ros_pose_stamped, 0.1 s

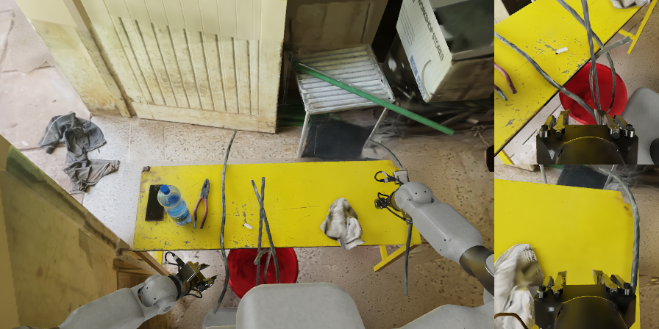R 529 -477 631, 30 -3 -95, 8 -100 6, 43. L 298 161 633, 36 -40 -84, -76 -65 -2, 44. Camera 40 20 1912, 47 0 -88, -3 -100 -2
right_pose: {position: {x: 0.5288, y: -0.4768, z: 0.6313}, orientation: {x: 0.987, y: 0.044, z: 0.150, w: 0.022}}
right_gripper: {position: 0.0429}
left_pose: {position: {x: 0.2984, y: 0.1607, z: 0.6326}, orientation: {x: 0.871, y: -0.403, z: 0.258, w: 0.109}}
left_gripper: {position: 0.0436}

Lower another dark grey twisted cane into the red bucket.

right_pose: {position: {x: 0.5352, y: -0.5428, z: 0.6335}, orientation: {x: 0.993, y: -0.004, z: 0.119, w: 0.020}}
right_gripper: {position: 0.0440}
left_pose: {position: {x: 0.2984, y: 0.1607, z: 0.6327}, orientation: {x: 0.871, y: -0.403, z: 0.259, w: 0.108}}
left_gripper: {position: 0.0439}
